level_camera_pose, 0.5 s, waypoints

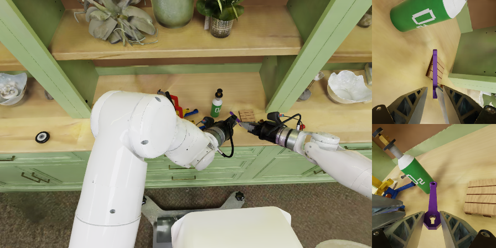R 245 754 428, -69 44 58, 72 55 43, 24. L 195 728 418, 56 54 63, 45 -84 31, 21. Camera 809, 0 87 50, 100 0 0
R561689357431544558572555543024 L549682355556554563545416531021

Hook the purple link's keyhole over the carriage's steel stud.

R561689357432544558572555543000 L556688361555555563546417532020
